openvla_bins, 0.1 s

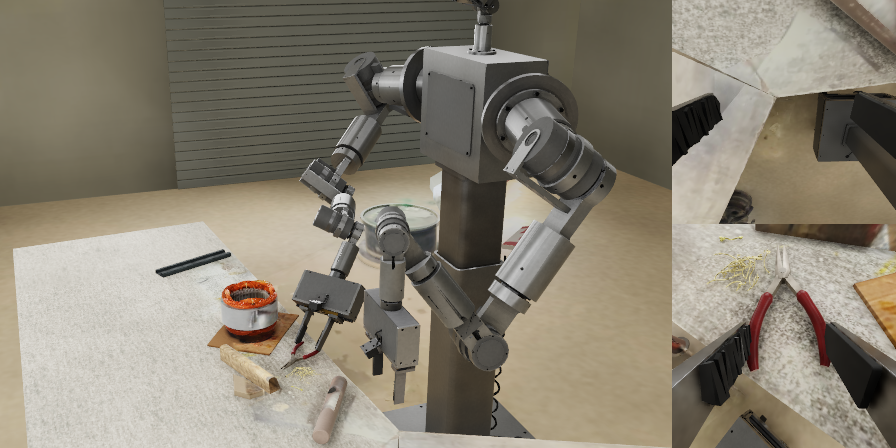R -64 280 1776, -38 87 -32, -84 -18 51, 52. L 101 308 1455, -1 93 36, -33 -34 88, 96. Camera 897, 0 -94 -34

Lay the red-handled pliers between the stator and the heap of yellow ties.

128 129 128 128 128 128 121 128 128 128 128 128 128 254
